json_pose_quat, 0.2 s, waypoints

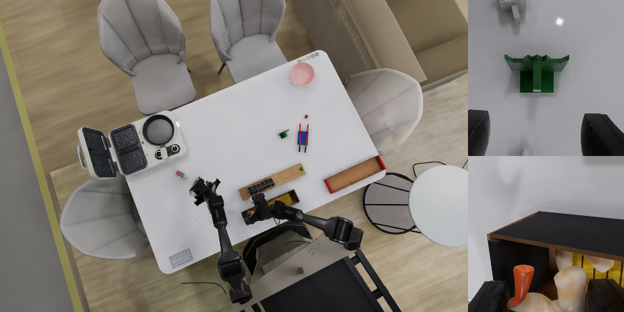R 290 98 70, 5 48 -88, -2 -88 -48, 43. L 508 258 110, 46 17 -87, 35 -94 0, 48. Camera 401 135 1497, 13 -5 -99, -42 -91 -1
{"right": {"position": [0.290, 0.098, 0.070], "rotation": [0.249, -0.968, 0.017, -0.022], "gripper": 0.043}, "left": {"position": [0.508, 0.258, 0.110], "rotation": [0.045, -0.951, -0.174, -0.250], "gripper": 0.048}}

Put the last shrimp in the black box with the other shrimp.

{"right": {"position": [0.286, 0.093, 0.063], "rotation": [0.242, -0.970, 0.009, -0.017], "gripper": 0.058}}
